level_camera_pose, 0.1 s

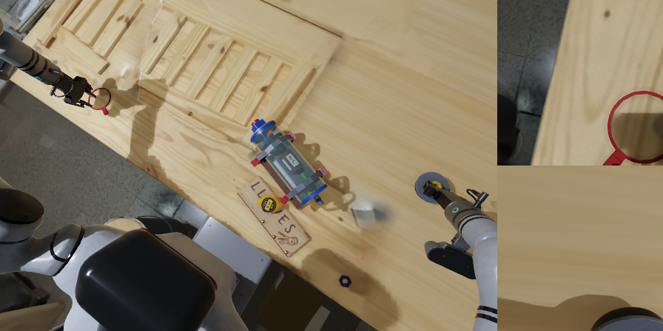R 418 702 73, 22 86 46, -91 0 42, 30. L -574 684 363, 1 100 -1, 33 0 94, 28. Camera 763, -10 97 20, 99 10 0
R604675268522586546409500542030 L357671341501600499533500594028

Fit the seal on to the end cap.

R604675268522586546409500542000 L357672340501600499547500588026
